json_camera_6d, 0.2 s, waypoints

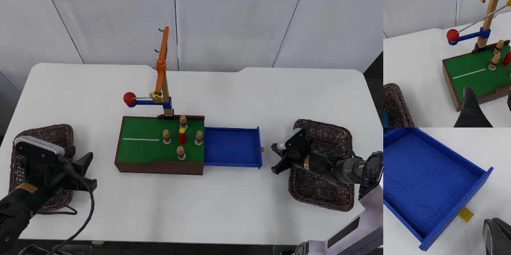R 272 65 873, -46 -21 86, 77 -57 27, 0. L -252 62 607, 26 -45 85, 95 28 -14, 37. Camera 884, 1 -48 -88
{"right": {"position": [0.272, 0.065, 0.873], "rotation": [-0.437, -0.793, -0.424, 0.774, -0.572, 0.272], "gripper": 0.000}, "left": {"position": [-0.252, 0.062, 0.607], "rotation": [0.174, -0.847, -0.502, 0.949, 0.280, -0.143], "gripper": 0.037}}

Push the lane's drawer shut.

{"right": {"position": [0.264, 0.092, 0.887], "rotation": [-0.451, -0.793, -0.409, 0.737, -0.590, 0.332], "gripper": 0.000}, "left": {"position": [-0.252, 0.062, 0.607], "rotation": [0.174, -0.847, -0.502, 0.949, 0.280, -0.142], "gripper": 0.038}}
